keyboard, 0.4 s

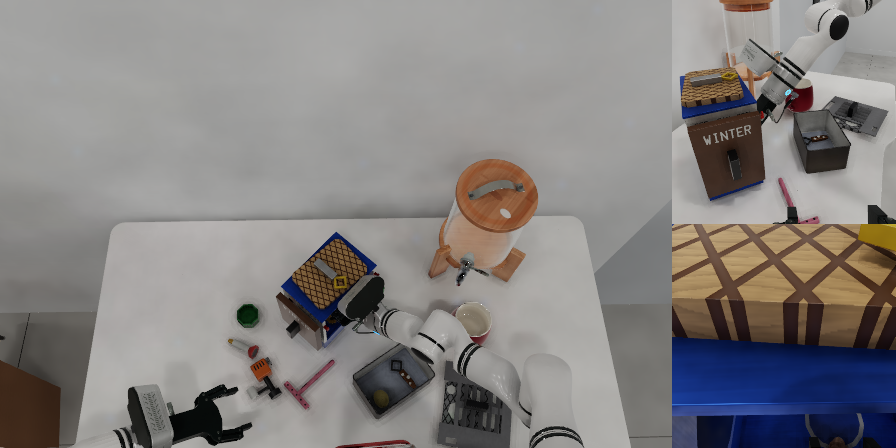R 2 1284 429, -48 75 45, 69 0 72, 38. L -188 1124 174, 75 56 35, 42 0 -91, 62. Camera 1328, -1 90 44, 100 1 0

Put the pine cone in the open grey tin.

R> d2 f1 w3
